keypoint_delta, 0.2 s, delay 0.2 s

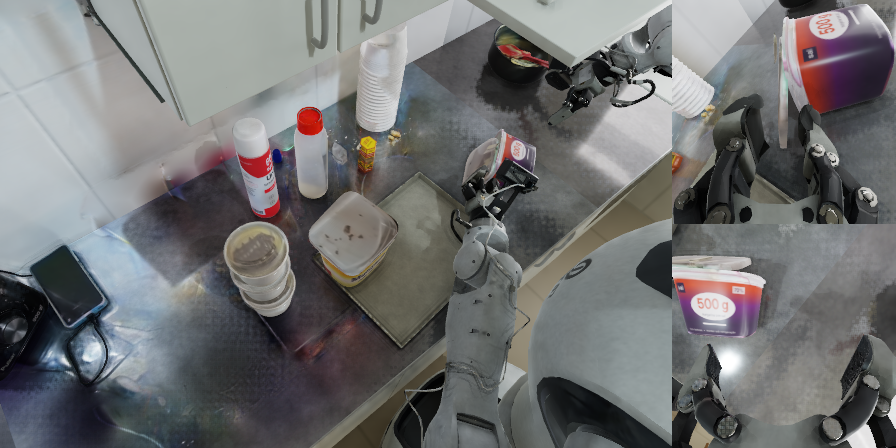R 467 679 724, -56 82 13, 23 0 97, 119. L 326 757 578, 21 17 96, 87 42 -26, 30. Camera 820, 1 85 52, 100 -1 0

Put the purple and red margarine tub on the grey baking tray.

R500500500499500496501500504 L506492506487516499495519497
